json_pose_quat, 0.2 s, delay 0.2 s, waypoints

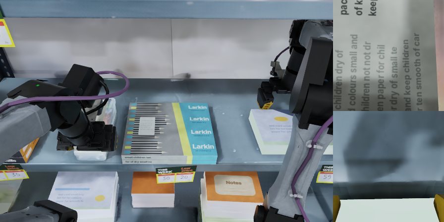R 337 -342 27, 3 0 -100, -1 -100 0, 93. L 198 178 26, 44 -2 -90, -2 -100 1, 74. Camera -246 4 510, 76 -1 -65, -1 -100 1
{"right": {"position": [0.337, -0.342, 0.027], "rotation": [0.001, 1.000, -0.006, 0.014], "gripper": 0.093}, "left": {"position": [0.198, 0.178, 0.026], "rotation": [0.009, 0.973, -0.010, 0.228], "gripper": 0.074}}

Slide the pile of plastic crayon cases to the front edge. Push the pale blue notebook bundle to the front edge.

{"right": {"position": [0.308, -0.340, 0.024], "rotation": [-0.001, 0.999, -0.003, -0.042]}, "left": {"position": [0.192, 0.185, 0.022], "rotation": [0.001, 0.973, -0.002, 0.231], "gripper": 0.034}}
